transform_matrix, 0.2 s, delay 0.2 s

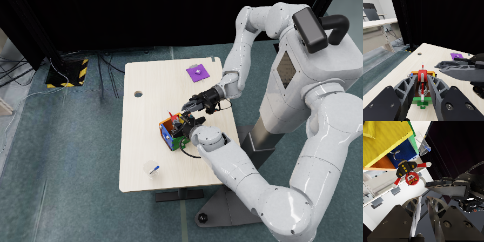R 371 -70 245, 90 44 1, -37 75 54, 14. L 401 -25 231, 38 -74 -55, -89 -46 0, 20. Camera 428 470 1071, -4 -50 -86, -100 9 0
right matrix: -0.232 -0.374 0.898 0.371 0.487 0.754 0.440 -0.070 -0.842 0.539 0.007 0.245; gripper: 0.014
left matrix: 0.248 -0.890 0.383 0.401 -0.489 -0.457 -0.743 -0.025 0.836 -0.003 -0.549 0.231; gripper: 0.020

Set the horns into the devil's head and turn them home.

right matrix: -0.231 -0.375 0.898 0.371 0.488 0.753 0.441 -0.070 -0.842 0.540 0.009 0.245; gripper: 0.012
left matrix: 0.247 -0.890 0.383 0.402 -0.490 -0.455 -0.744 -0.030 0.836 -0.004 -0.548 0.227; gripper: 0.000
